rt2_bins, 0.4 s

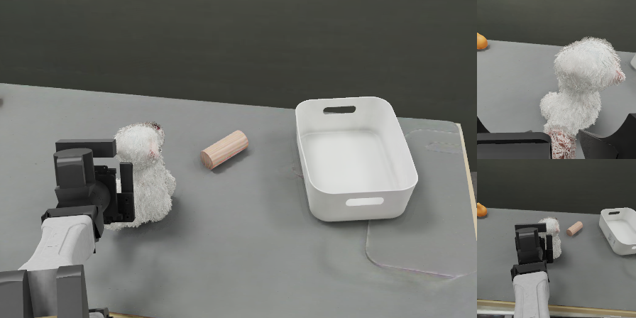R 73 279 106, 29 82 -49, 95 -32 4, 72. Camera 61 -566 966, 21 70 -68, 96 -29 0

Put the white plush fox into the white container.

0 128 128 127 128 128 128 191
